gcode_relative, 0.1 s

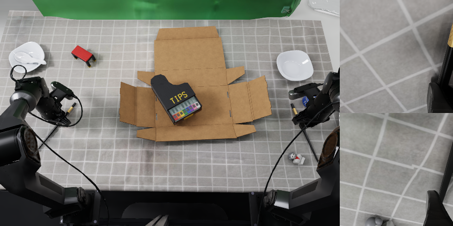R 256 -430 51, -18 -7 -98, 33 -94 1, 26. L 266 407 18, -13 8 -99, -53 -85 0, 6. Camera 2 2 856, 34 2 -94, 2 -100 -2

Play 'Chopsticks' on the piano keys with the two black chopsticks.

T1 G91 G1 X1.7 Y-1.4 Z-1.0 A0.3 B-0.2 C-0.8 S25.6
T2 G91 G1 X0.0 Y0.0 Z0.0 A0.0 B0.0 C0.0 S0.0
